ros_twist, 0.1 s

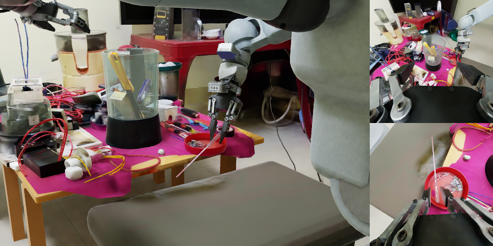R 462 0 30, -26 46 -85, 87 49 0, 26. L 546 338 319, 45 -76 -47, -86 -51 0, 101. Camera -410 625 398, 82 -50 -29, -52 -85 0

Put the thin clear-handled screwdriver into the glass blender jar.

right_twist: {linear: {x: -0.001, y: 0.006, z: -0.004}, angular: {x: 0.00, y: 0.00, z: 0.00}}
right_gripper: {position: 0.025}
left_twist: {linear: {x: 0.000, y: 0.000, z: 0.000}, angular: {x: 0.00, y: 0.00, z: 0.00}}
left_gripper: {position: 0.101}
